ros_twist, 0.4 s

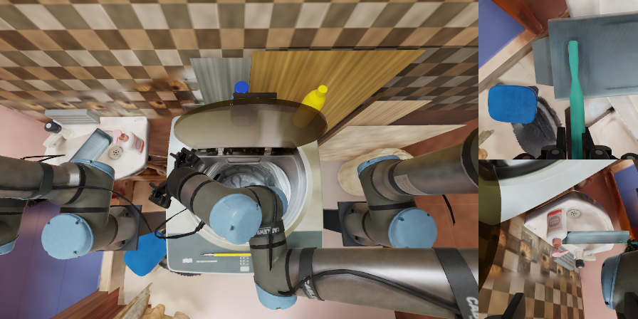R 170 211 252, 38 67 -64, -86 51 2, 88. L 139 765 -60, 2 2 -100, 80 -60 0, 16. Camera 72 9 761, 24 -1 -97, -2 -100 1

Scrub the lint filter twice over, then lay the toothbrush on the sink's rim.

right_twist: {linear: {x: 0.000, y: 0.000, z: 0.000}, angular: {x: 0.00, y: 0.00, z: 0.00}}
right_gripper: {position: 0.088}
left_twist: {linear: {x: 0.004, y: -0.003, z: -0.001}, angular: {x: -0.02, y: 0.02, z: -0.01}}
left_gripper: {position: 0.000}
